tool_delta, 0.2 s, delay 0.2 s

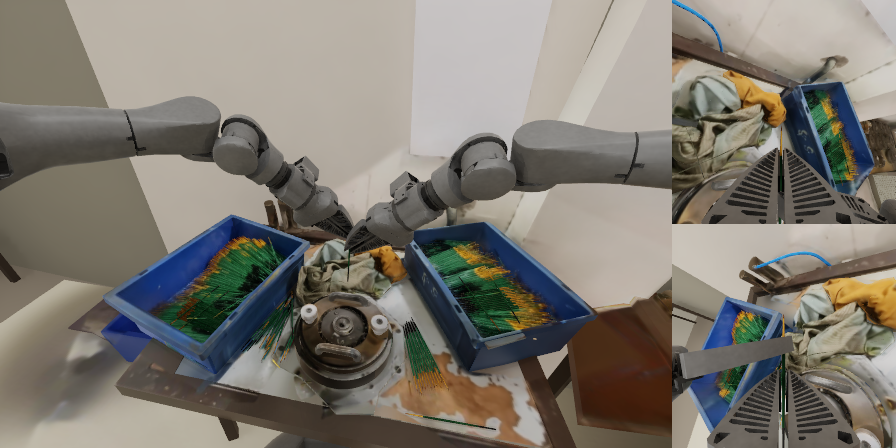R 41 386 517, -54 75 38, 83 56 7, 8. L 41 376 562, 60 74 32, 80 -56 -20, 4. Base. Camera 636, 1 53 85, 100 -2 0

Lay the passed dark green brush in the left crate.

R502502486500501500516 L496476486504496504496 B500500500
